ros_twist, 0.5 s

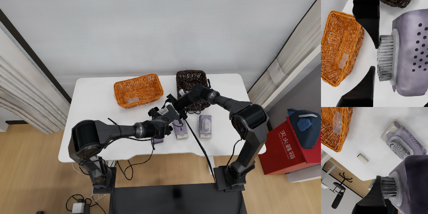R 287 -6 199, -4 61 -79, -68 -60 -42, 66. L 245 29 210, 58 -9 -81, -68 -59 -43, 85. Camera -148 47 1014, 50 -2 -87, -1 -100 1

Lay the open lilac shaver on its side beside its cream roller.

right_twist: {linear: {x: 0.000, y: 0.000, z: 0.000}, angular: {x: 0.00, y: 0.00, z: 0.00}}
right_gripper: {position: 0.025}
left_twist: {linear: {x: 0.018, y: 0.000, z: -0.025}, angular: {x: 0.00, y: 0.00, z: 0.00}}
left_gripper: {position: 0.086}
